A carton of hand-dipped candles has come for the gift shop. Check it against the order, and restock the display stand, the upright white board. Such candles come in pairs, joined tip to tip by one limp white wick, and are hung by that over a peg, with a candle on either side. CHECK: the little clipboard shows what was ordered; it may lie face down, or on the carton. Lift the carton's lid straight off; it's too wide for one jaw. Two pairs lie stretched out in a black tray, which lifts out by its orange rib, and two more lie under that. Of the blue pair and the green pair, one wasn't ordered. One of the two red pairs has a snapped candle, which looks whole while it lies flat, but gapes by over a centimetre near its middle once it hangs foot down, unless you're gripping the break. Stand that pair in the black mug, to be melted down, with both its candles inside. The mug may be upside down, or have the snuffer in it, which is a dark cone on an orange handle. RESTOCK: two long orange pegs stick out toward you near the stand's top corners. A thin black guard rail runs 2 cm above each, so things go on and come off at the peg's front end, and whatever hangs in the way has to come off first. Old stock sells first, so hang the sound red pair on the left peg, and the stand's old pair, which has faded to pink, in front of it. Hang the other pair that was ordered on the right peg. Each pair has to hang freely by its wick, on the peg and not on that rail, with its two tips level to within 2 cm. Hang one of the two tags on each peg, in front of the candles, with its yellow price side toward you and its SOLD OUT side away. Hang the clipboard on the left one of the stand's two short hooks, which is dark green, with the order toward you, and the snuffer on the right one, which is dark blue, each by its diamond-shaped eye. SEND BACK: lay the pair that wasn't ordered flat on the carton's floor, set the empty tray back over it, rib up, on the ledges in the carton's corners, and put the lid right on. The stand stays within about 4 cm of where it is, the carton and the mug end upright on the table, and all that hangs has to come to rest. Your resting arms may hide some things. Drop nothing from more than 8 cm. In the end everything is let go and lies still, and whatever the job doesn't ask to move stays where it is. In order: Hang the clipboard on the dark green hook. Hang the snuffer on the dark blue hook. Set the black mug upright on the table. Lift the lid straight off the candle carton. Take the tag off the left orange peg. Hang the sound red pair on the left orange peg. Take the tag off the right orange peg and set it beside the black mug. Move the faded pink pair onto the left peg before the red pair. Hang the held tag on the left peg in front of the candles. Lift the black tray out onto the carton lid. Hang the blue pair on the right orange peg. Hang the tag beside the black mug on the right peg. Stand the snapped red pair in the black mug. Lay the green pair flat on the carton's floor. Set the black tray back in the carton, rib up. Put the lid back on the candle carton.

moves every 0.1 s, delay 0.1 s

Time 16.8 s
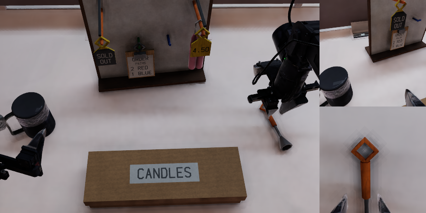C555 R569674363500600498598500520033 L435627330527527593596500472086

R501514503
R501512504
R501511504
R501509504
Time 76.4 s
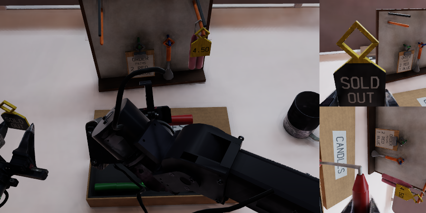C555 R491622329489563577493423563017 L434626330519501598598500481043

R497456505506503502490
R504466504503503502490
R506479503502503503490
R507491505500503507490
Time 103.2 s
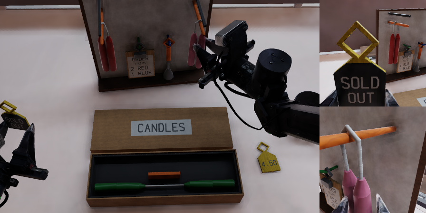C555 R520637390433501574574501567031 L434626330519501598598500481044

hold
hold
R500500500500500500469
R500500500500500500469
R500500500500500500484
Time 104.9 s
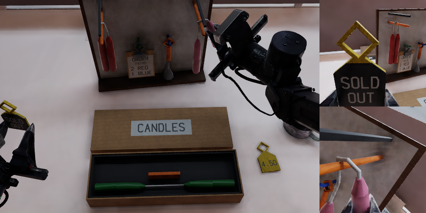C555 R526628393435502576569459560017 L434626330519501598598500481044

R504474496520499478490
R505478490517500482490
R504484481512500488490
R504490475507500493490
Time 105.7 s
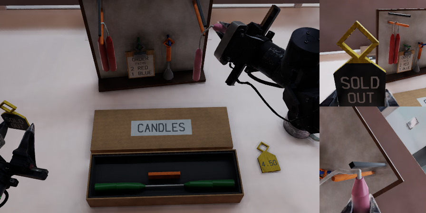C555 R529617381435503576545421542017 L434626330519501598598500481044

R497491478505500498490
R492490483506501497490
R485489488506503496490
R479489491506505495490
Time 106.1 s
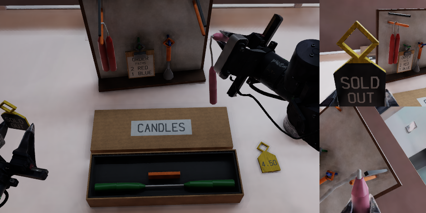C555 R527615373435502576542418539017 L434626330519501598598500481044

R471491491506507494490
R466494490506509492490
R458495488508511490490
R453495487509513489490
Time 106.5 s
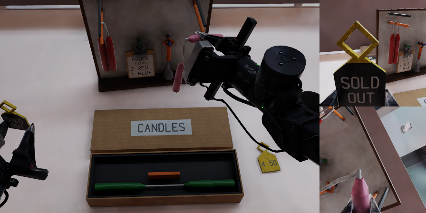C555 R514613369442502581537412530017 L434626330519501598598500481044

R449496488509513488490
R449499490509514487490
R455501495508514488490
R459502498507513489490
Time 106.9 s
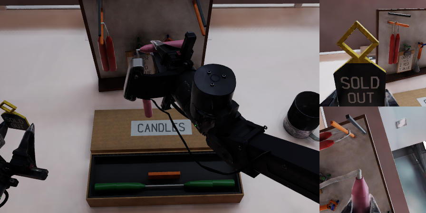C555 R492613364454503589525405516017 L434626330519501598598500481044

R468502503506511492490
R473502504505509494490
R480501506504506495490
R485499507504505497490
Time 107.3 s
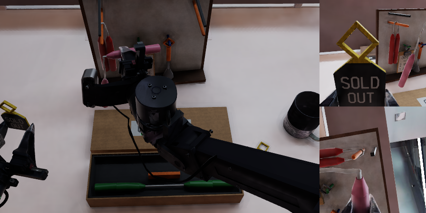C555 R478616364465503594515401508017 L434626330519501598598500481044

R491497509503503499490
R495497509
R498495508
R500495507
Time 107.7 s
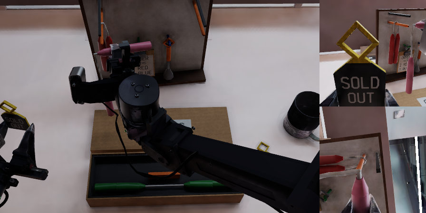C555 R475617367469501595512401506017 L434626330519501598598500481044

R500497504
R500498501
R499497500
R499497500
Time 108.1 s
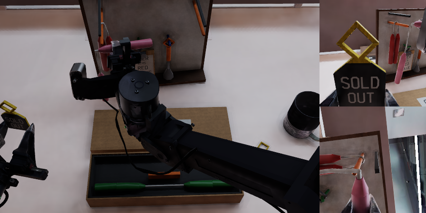C555 R475617369469501595512401505017 L434626330519501598598500481044

R500497500
R500496500
R499497500
R500497500
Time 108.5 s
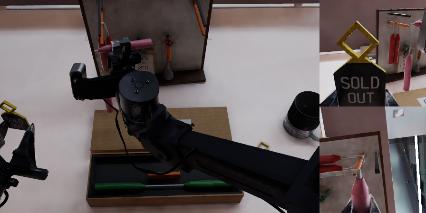C555 R475617369469501595512401505017 L434626330519501598598500481044

R500497500
R500498500
R500498500
hold
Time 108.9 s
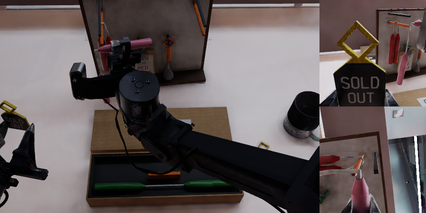C555 R475616369469501595513401505017 L434626330519501598598500481044

hold
hold
hold
hold
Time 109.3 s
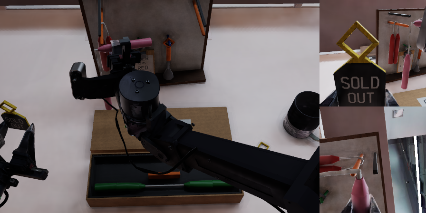C555 R475616369469501595513401505017 L434626330519501598598500481044

hold
hold
hold
hold
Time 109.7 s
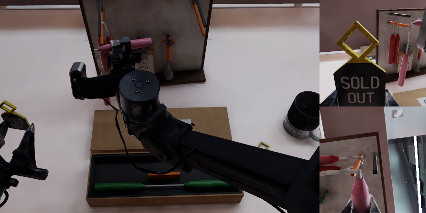C555 R475616369469501595513401505017 L434626330519501598598500481044

hold
R500500501
R500501503
R500501506
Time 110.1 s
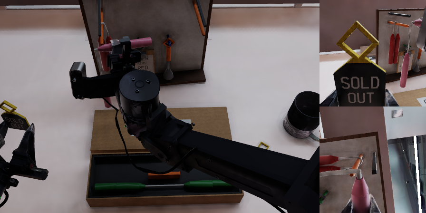C555 R475616369469500595513401505017 L434626330519501598598500481044

R499502508
R499504509
R498506509
R498506509
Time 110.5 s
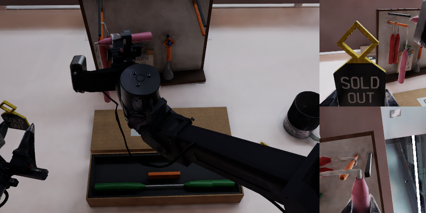C555 R475615372469499595514401503017 L434626330519501598598500481044

R498506509
R498506509
R498506510
R499504512
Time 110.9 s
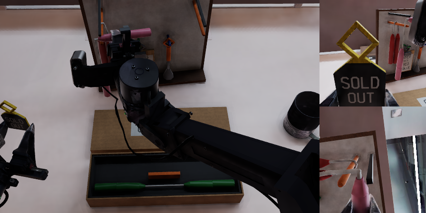C555 R475615375469499595514401504017 L434626330519501598598500481044

R498505514
R498505516
R499505516
R504506512497500502490
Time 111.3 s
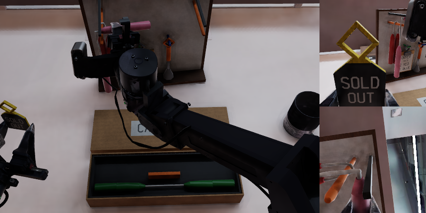C555 R474615380469499595514401504017 L434626330519501598598500481044

R508507508496500504490
R509513504494500514490
R509517501491500522490
R505519499489501531490
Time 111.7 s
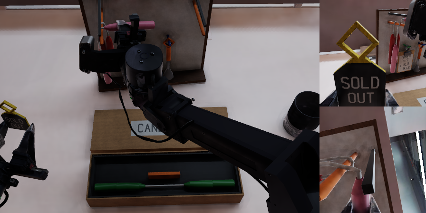C555 R477618384469500595524403508017 L434626330519501598598500481044

R502518499488501536490
R498519498488502538490
R495524498487502538490
R493524497487503537490
